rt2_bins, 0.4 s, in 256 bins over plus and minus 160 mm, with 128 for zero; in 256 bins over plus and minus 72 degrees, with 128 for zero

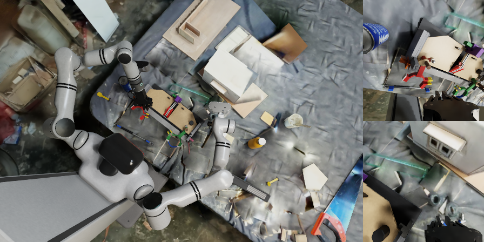R 451 -213 53, 15 10 -98, 56 -83 0, 18. L 280 103 170, -28 -40 -88, 48 -85 23, 12. Camera 179 -200 1321, 14 11 -98, 63 -78 0

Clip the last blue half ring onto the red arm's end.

0 130 128 112 128 128 128 185 128 128 128 128 128 128 208
